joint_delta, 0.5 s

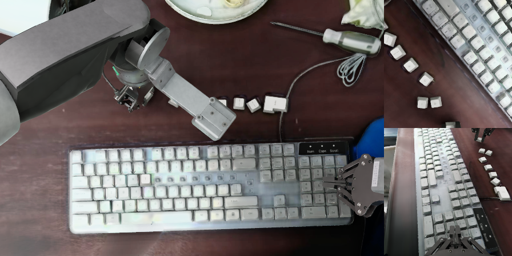R joints -22 48 -9 -106 9 3 55, 274 -131 34, 16 78 -60, 98 -19 1, 0. L joints -83 33 114 -84 -4 12 -61, 423 147 21, -1 0 -100, -79 61 0, 15. Camera 165 80 985, 21 -1 -98, -3 -100 0

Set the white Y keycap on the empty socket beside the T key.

R499501499502498503499500 L504601446255410858553494
